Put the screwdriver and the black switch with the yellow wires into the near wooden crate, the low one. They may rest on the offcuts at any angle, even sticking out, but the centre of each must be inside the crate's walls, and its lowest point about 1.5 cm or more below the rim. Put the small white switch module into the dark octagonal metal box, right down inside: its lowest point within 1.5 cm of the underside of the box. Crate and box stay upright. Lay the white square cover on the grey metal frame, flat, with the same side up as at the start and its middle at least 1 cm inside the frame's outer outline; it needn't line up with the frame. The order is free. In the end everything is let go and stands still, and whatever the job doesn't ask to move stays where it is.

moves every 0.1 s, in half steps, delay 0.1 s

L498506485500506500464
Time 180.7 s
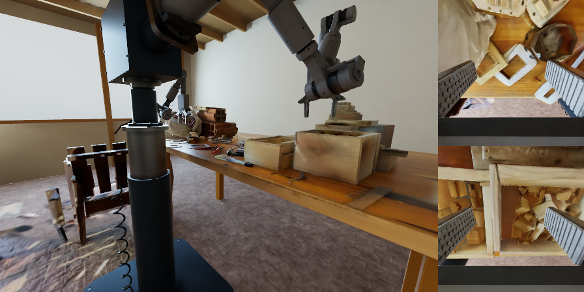C511 R598510415502600498567497426083e576485379 L438524558498600497566499425082e408502537

R496506501 L495512470500510502464
R496506501 L491522446499520504474
R498504501 L490528425499528504494
L489536406499532504507
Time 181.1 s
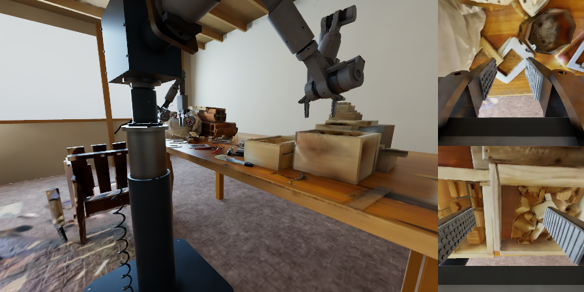C511 R598510415502600498567497425082e576485379 L437526551498600498558500418040e407505533

L485540397499536504500e461532451
L483546395497540503500e449530456
L480548398499540506500
L486548410499534506500
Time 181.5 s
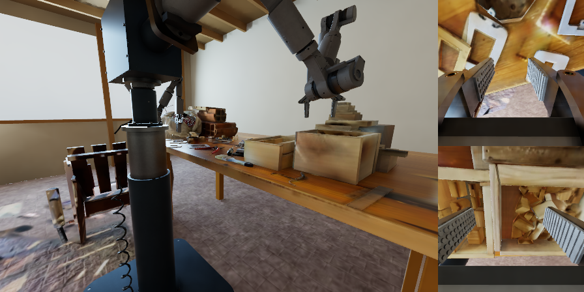C511 R598510416502600498567497425082e576485379 L434534530495600498534500406044e400511522

L488548425499530504500
L491536446499520504500
L493524461498512501500
L496512483500506500500
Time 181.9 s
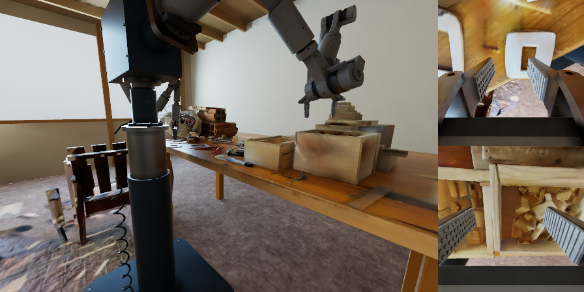C511 R598510416502600498567497425082e576485379 L432543517492600499516500401044e395516509

L498506491e493500502
Le498498510
hold
hold
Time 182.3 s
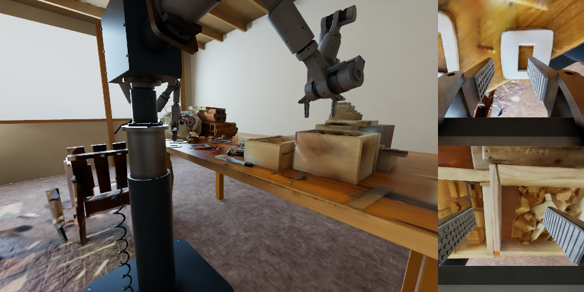C511 R598510416502600498567497425082e576485379 L432544516492600499515500401044e393517506

hold
L498518500500500492500
L498534501500500484500
L494536490499496489500
L494530492
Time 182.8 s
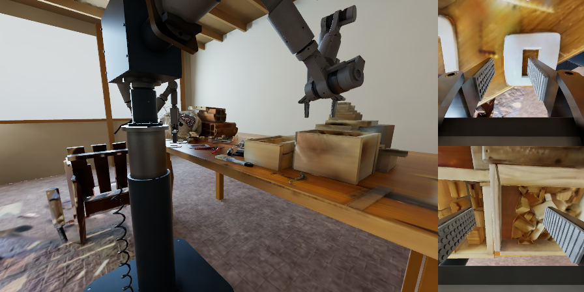C511 R598510416502600498567497425082e576485379 L432548517499600500514500401044e390518496

L495516497
L497506497e488500516
Le492500516
hold
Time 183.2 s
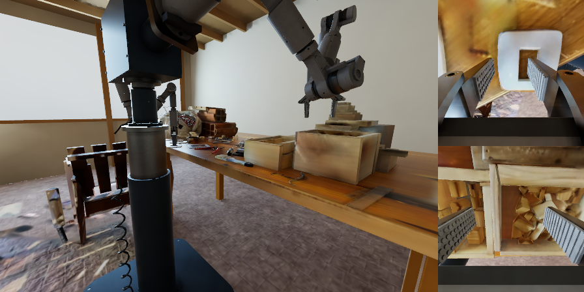C511 R598510416502600498567497425082e576485379 L432551515500600500515500401044e386519493

hold
hold
hold
hold
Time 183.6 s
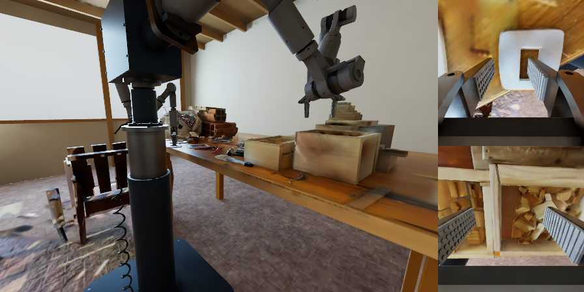C511 R598510416502600498567497425082e576485379 L432551516500600500515500401044e385519494

L502502500
L501504502
L501504502e486500532
Le482498539
L499504506
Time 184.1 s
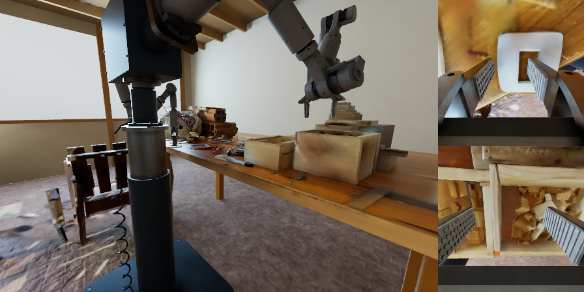C511 R598510416502600498567497425082e576485379 L432551516500600499515499401044e384519497

L500506502
L498506500
L500504500e483496533
L500504500e482496541
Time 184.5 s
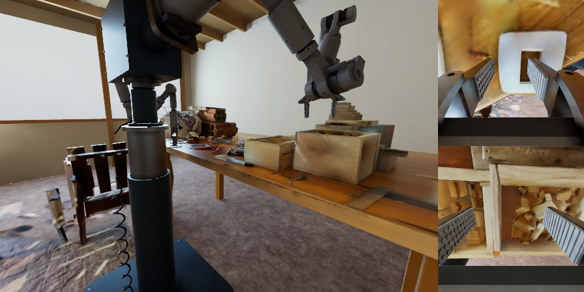C511 R598510416502600498567497425082e576485379 L432552516500600499515499401044e382519499

L497504505
L500506502
L500506500
L500504500e487496526
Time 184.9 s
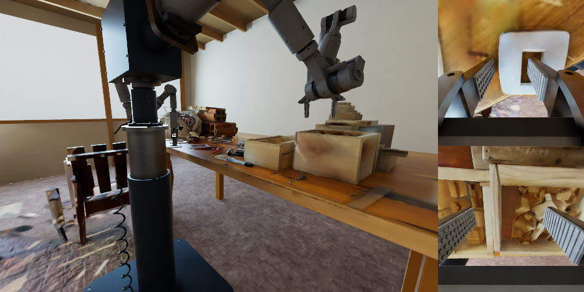C511 R598510416502600498567497425082e576485379 L432553516500600500515500401044e379518504

L500500500
L500500500
L500500498
L500498498
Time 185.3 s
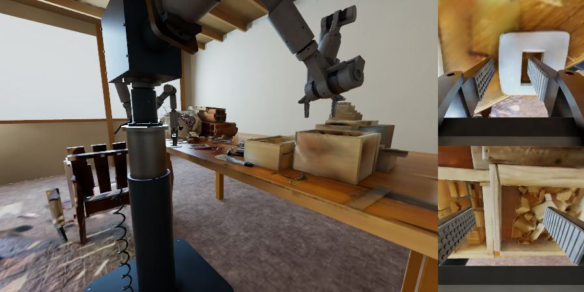C511 R598510416502600498567497425082e576485379 L432553516501600500515500401045e378518506

L500496500
hold
Le504502493
hold
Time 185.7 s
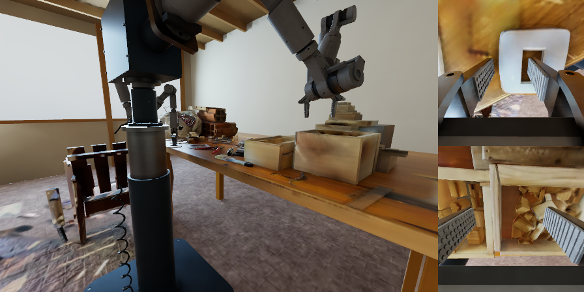C511 R598510416502600498567497425082e576485379 L432553516500600500515500401045e379518504

hold
hold
L500498500500500500487
L500496500500500500487
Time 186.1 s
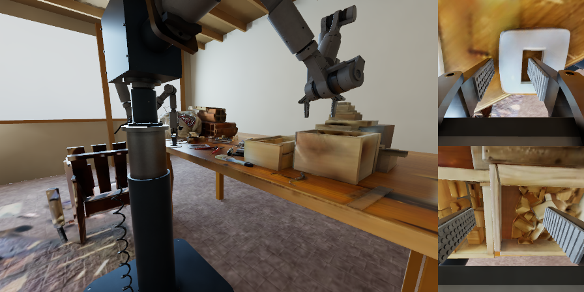C511 R598510416502600498567497425082e576485379 L432553516500600500515500401043e379518504

L500498498500500500478
L500500500500500500490
L500500500500500500493
L500500500500500500494
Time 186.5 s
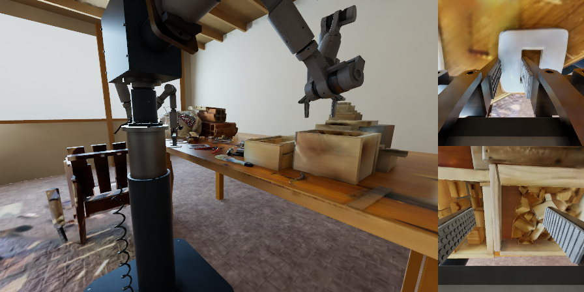C511 R598510416502600498567497425082e576485379 L432553516500600500515500401025e381519502

L500500500500500500494
L500500500500500500494
L502482500500498500504
L502466500500494500500
L527462492497492497500
L547462495499490498500
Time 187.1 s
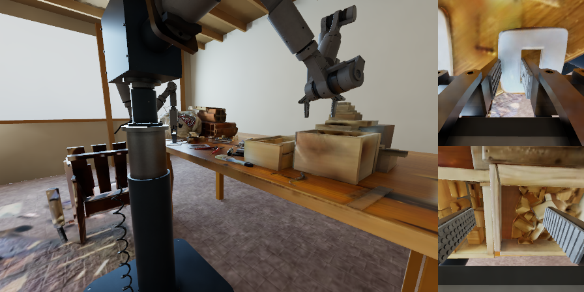C511 R598510416502600498567497425082e576485379 L432548516499600500518500402025e389518495

L578478503500490498500
L602494503500490498500
L609498503500490500500
L611496503500490500500
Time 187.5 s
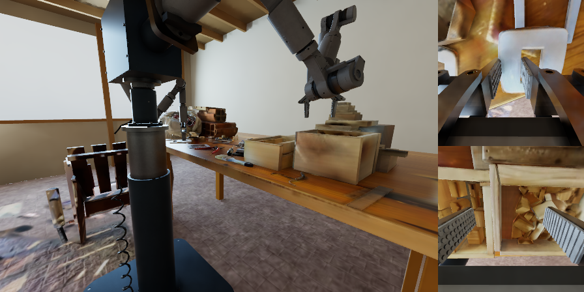C511 R598510416502600498567497425082e576485379 L449545516500600499526499403025e403516499

L592498505502490499500
L573500504502492500500
L541516502e509490537
L518530501e480500538
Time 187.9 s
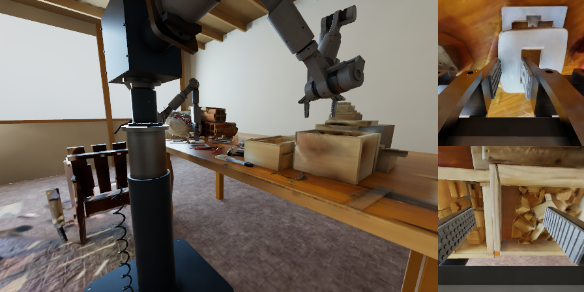C511 R598510416502600498567497425082e576485379 L467545516500600499532499405025e414511504

L499530504
L498524501
L498512500e485502519
Le491498520
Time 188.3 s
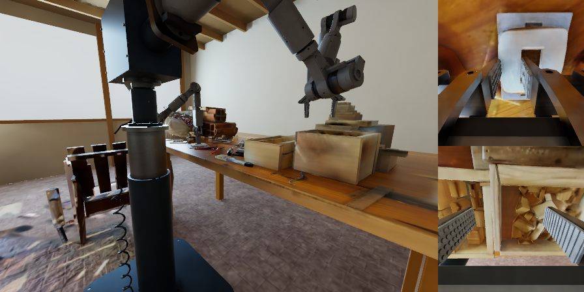C511 R598510416502600498567497425082e576485379 L468551516500600499533499405025e412511509

L499500504
hold
hold
L500500500500500498514
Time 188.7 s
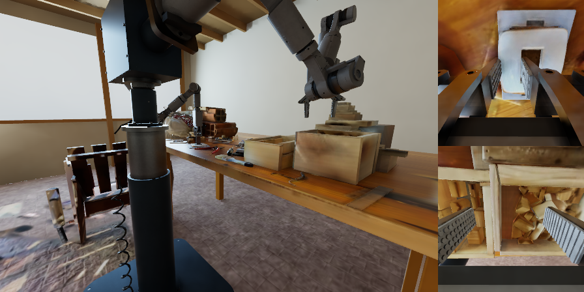C511 R598510416502600498567497425082e576485379 L468551516500600500533500405025e411511511

L500500500500500498514
L500500500500500500512
hold
hold
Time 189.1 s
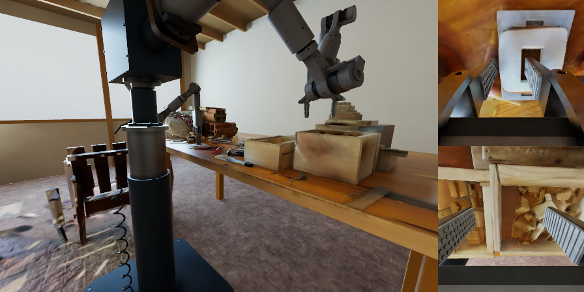C511 R598510416502600498567497425082e576485379 L468551516500600500532500405037e411511511

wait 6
L500478500
L500458502
L524446520501504496511e535472550
L542442537503508495511e541460574
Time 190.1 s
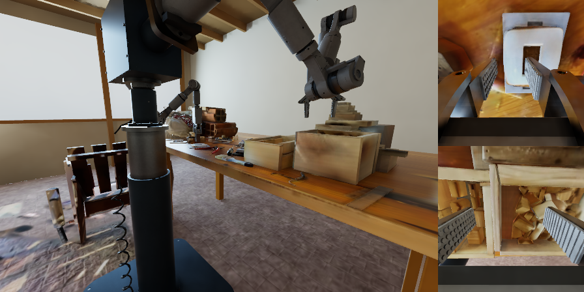C511 R598510416502600498567497425082e576485379 L468545517500600500532499405038e414509513

L563442569508512494508
L581444580508516492500
L589464590509516490500
L594484594509516490500e524440576
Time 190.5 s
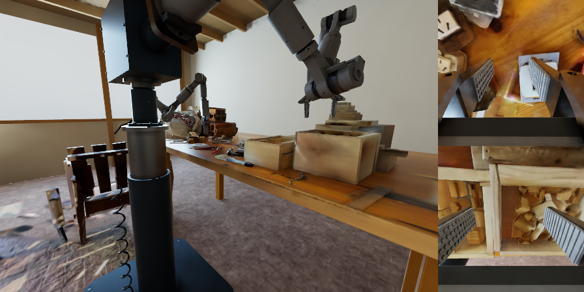C511 R598510416502600498567497425082e576485379 L483534530506600503522502402047e423499528

L592494595508516492500e522440569
L591496599510516492500
L590500595508514492500
L590500593508516492500
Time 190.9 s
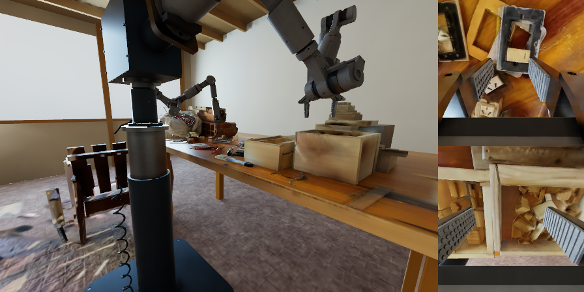C511 R598510416502600498567497425082e576485379 L503534550514599508510506401047e429487540

L590500595508516492500
L590500593508514492500
L579498580508512494500
L567496568505512495500
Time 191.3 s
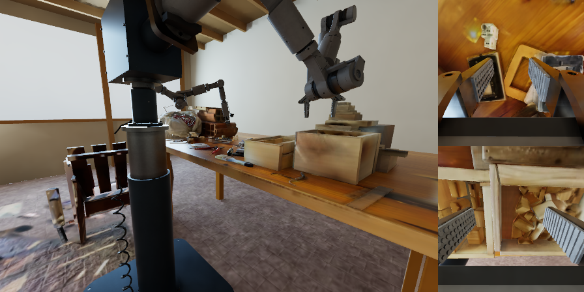C511 R598510416502600498567497425082e576485379 L522535569521597511498512401047e436475544

L545498544503508497500
L525496525
L512498509
hold
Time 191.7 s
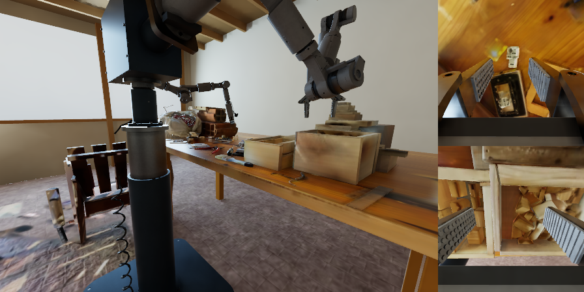C511 R598510416502600498567497425082e576485379 L530534578524596512494514401047e443467543

hold
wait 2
L504514499502504499500
L509530498502508499500
L509538496502508500500
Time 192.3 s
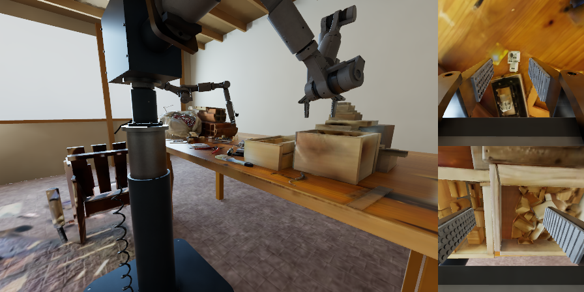C511 R598510416502600498567497425082e576485379 L532535578525596513492515402047e443467543

L511538499
L510536501
L508534502
L508528502
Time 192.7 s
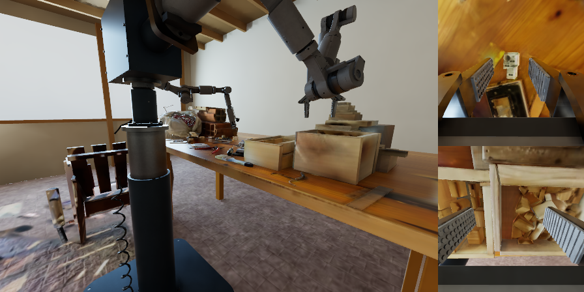C511 R598510416502600498567497425082e576485379 L534544579525596513490516402047e445467540

L505526503
L504514501500502500464
L500504498500502500464
L500500500500500500474
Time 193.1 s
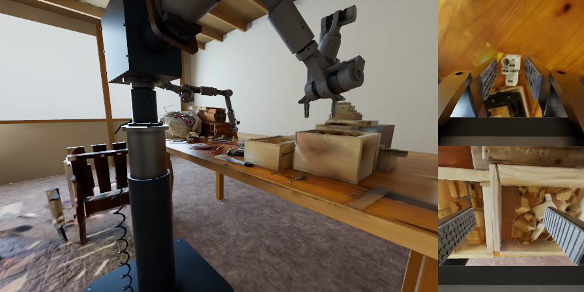C511 R598510416502600498567497425082e576485379 L535548579525596513489516402029e447467538

L500500500500500500489
L500500500500500500489
L500500500500500500489
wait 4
L496480499
L493460496
L480436491497500503490
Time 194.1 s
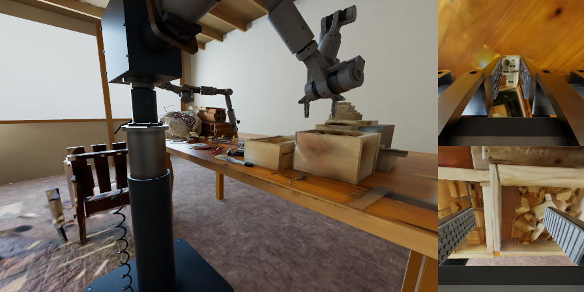C511 R598510416502600498567497425082e576485379 L535545577525596512488516402022e446467539

L465418485495500505490
L438438474495500505490
L410468463495500505490
L389494458495500505490
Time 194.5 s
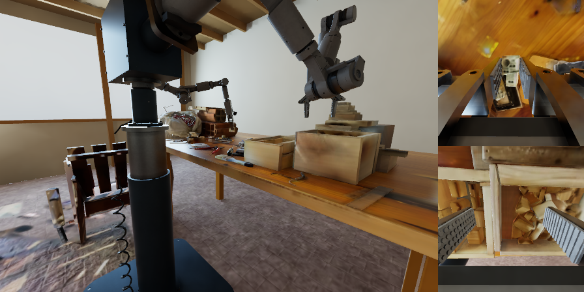C511 R598510416502600498567497425082e576485379 L524531572521597509487512402022e439470545

L384504454495500505490
L380508451494500507490
L381508449494500507490
L381508449495500505490
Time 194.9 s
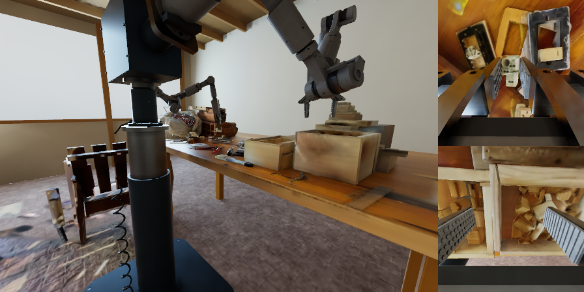C511 R598510416502600498567497425082e576485379 L499531562517598505487508401022e422484549

L379508449495500505490
L380506451494500507490
L383506450494500507490
L400506456495500505490e444542476
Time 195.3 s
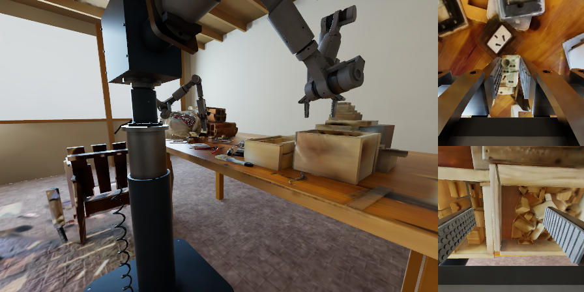C511 R598510416502600498567497425082e576485379 L474532551512599501487503401022e407494547

L416506464e453536474
L449504475
L468502486498500501490
L487500495
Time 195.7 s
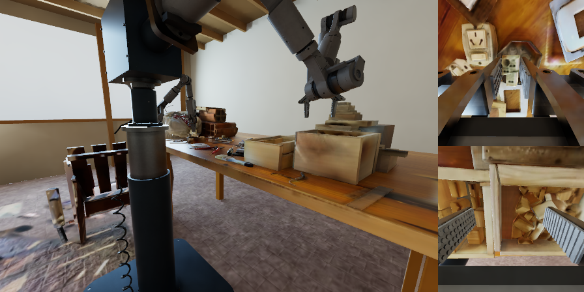C511 R598510416502600498567497425082e576485379 L458533545510599500487501401022e398500544

hold
hold
hold
L500512492
L500524484
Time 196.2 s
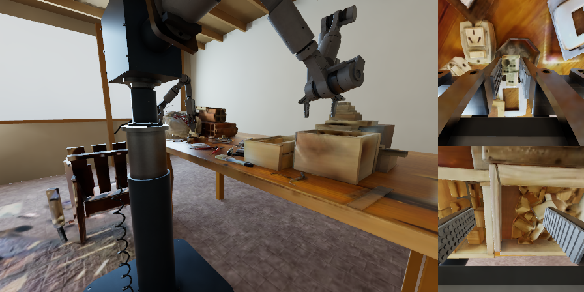C511 R598510416502600498567497425082e576485379 L458533545510599499487501401022e397501543

L498540485
L498548491
L497542497
L498532500
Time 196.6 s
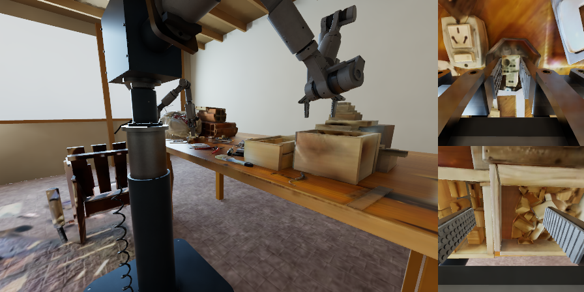C511 R598510416502600498567497425082e576485379 L458541543510599499487501401022e393503541

L498526500
L498520500
L498510500
hold
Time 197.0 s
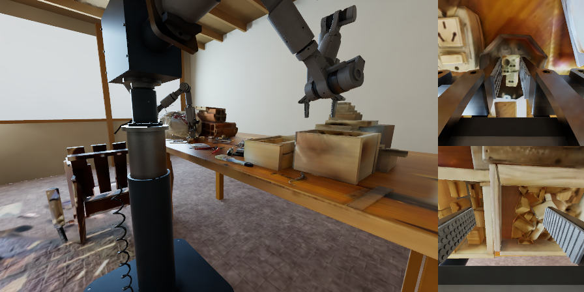C511 R598510416502600498567497425082e576485379 L458546543510599499487500401022e390505539

hold
hold
L502500500500500500514
L500500500500500500513
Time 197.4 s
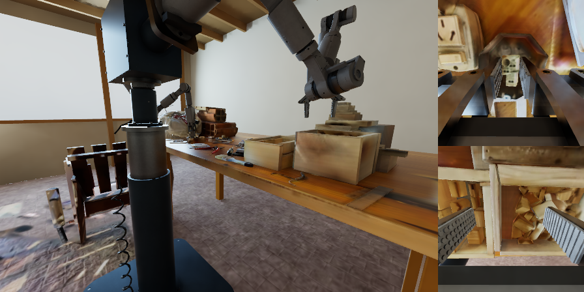C511 R598510416502600498567497425082e576485379 L457546543510600499487500401022e390505539

L500500500500500500511
hold
hold
hold
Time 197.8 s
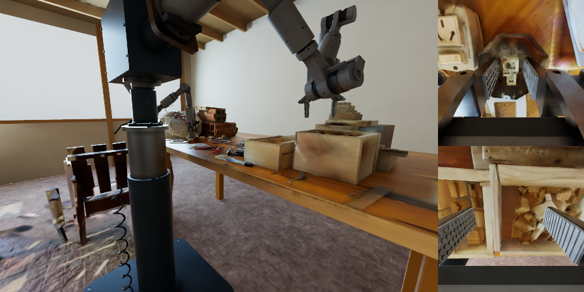C511 R598510416502600498567497425082e576485379 L458546543510600499487500401033e390505539

hold
L500488500
L500474500
L502452500
L504438501
L506434501
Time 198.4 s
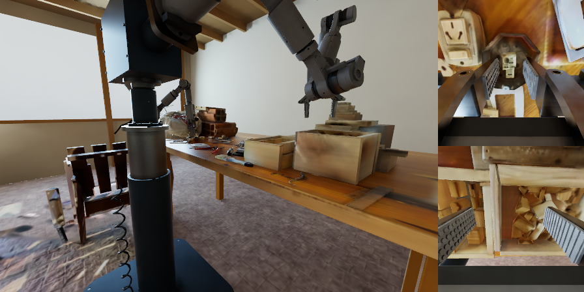C511 R598510416502600498567497425082e576485379 L457539542509600499487500401033e394503541

L506436501
L506454501
L504470501
L502484500e518498494
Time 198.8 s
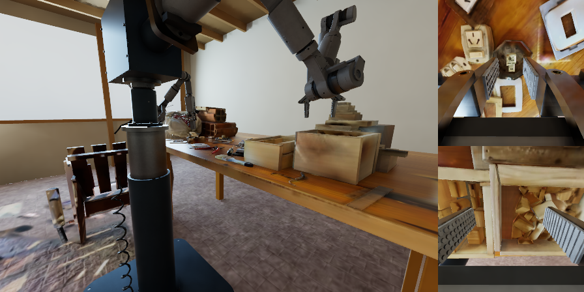C511 R598510416502600498567497425082e576485379 L457528543510600499487500401033e402500543

L502494499e510502492
hold
hold
hold
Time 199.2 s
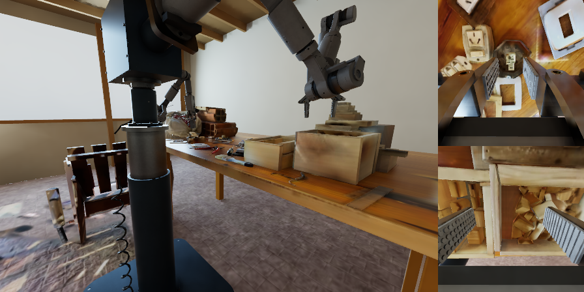C511 R598510416502600498567497425082e576485380 L457527542510600499487500401033e403500543

R484502513
R469502525500498500500
R441502547502492500500
R420504564502492500500
R406508577502490500500
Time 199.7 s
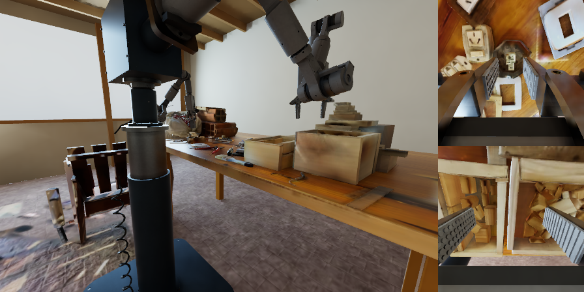C511 R589511422502600498568497427082e571487385 L457527542510600499487500401033e403500543

R401512582501488502500e449506555
R399518582501490502500e446506550
R399522580500490500500
R397524581500488500500
